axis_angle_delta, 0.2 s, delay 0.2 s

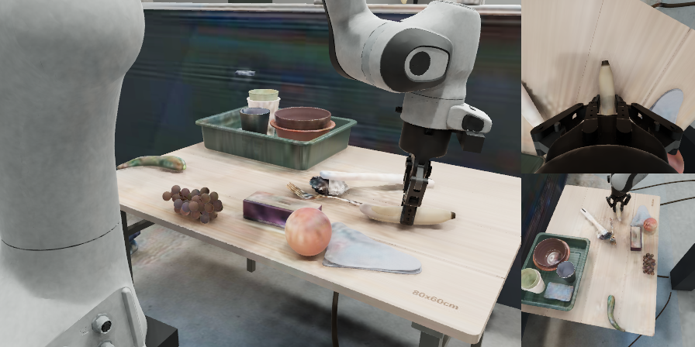R 495 -231 26, -2 9 -100, -97 -25 0, 28. Camera -266 -377 363, 81 47 -35, 50 -87 0

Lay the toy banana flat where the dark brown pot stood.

position: 0.0 0.0 0.2; rotation: -0.18 -0.25 -0.95 0.1; gripper: 5.0
